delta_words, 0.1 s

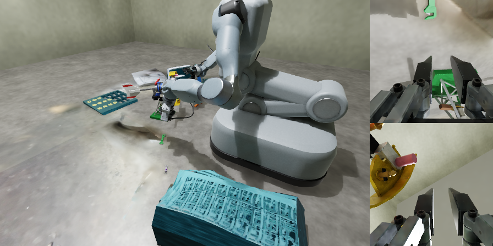R -2 404 1328, -48 -33 -81, 83 -47 -30, 18. L -119 638 1021, -18 89 42, -97 -24 9, 21. Camera 770, 0 54 84, 100 -1 0

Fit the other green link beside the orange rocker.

R right 2 up 2 near 7 tipaway 3 tipleft 5 open 1 L left 13 down 27 near 16 tipnear 3 ccw 2 tipright 5 close 1
